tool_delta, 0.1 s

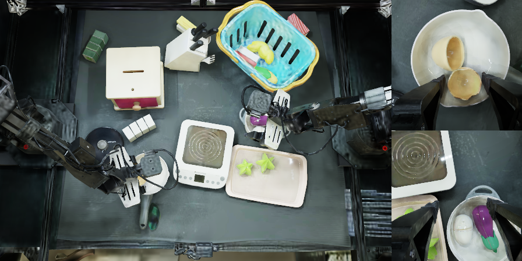R 156 961 272, -58 80 16, 30 3 95, 62. L -148 1036 132, 32 94 11, 32 0 -95, 50. Camera 1055, 1 97 25, 100 -1 0

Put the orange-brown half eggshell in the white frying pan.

R500500500 L501497502501500499499
